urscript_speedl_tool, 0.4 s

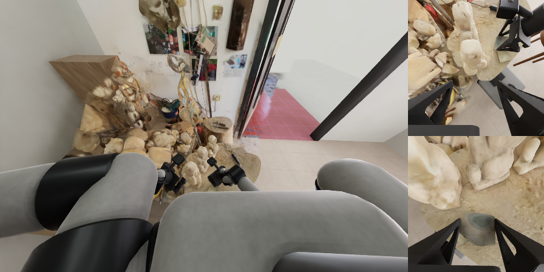R 62 673 308, -34 88 32, 76 5 64, 68. L -126 544 252, 35 84 42, 76 1 -65, 89. Base. Camera 754, 0 72 70, 100 0 0

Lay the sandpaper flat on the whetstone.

speedl(in_tool([-0.040, -0.060, -0.011, 0.08, -0.02, -0.08]), a=5) # right
rq_move(83) # right
speedl(in_tool([0.000, 0.000, 0.000, 0.00, 0.00, 0.00]), a=5) # left
rq_move(1) # left
set_base([0.000, 0.000, 0.000])
